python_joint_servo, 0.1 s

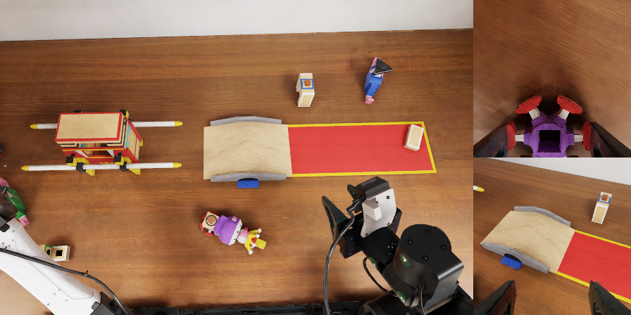R joints 23 19 25 -31 0 0, 211 -158 215, 83 35 -43, 39 -92 0, 51. L joints 44 150 133 -59 5 19, 405 635 15, 22 10 -97, 43 -90 1, 55. Camera 66 30 793, 36 -1 -93, -3 -100 0
right.servo_j([0.404, 0.328, 0.437, -0.546, 0.007, -0.001])
right.gripper.move(0.051)
left.servo_j([0.768, 2.617, 2.319, -1.022, 0.090, 0.333])
left.gripper.move(0.055)

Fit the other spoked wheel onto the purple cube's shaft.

left.servo_j([0.770, 2.453, 2.251, -0.994, 0.089, 0.329])
left.gripper.move(0.014)
